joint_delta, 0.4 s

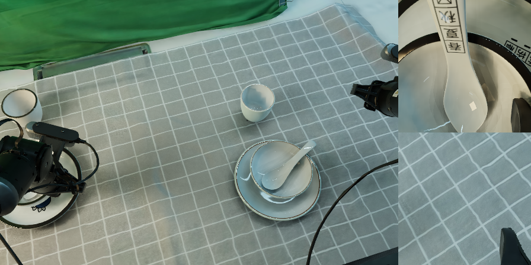R joints -23 82 -46 -1 17 8, 333 -428 134, 57 -22 -79, -49 -86 -11, 27. L joints -17 100 -62 16 45 2, 353 231 54, 23 11 -97, -45 -87 -21, 9. Camera 11 26 766, 47 -13 -88, -26 -97 0

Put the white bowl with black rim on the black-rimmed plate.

R500500500500500500499 L500499502502491496491
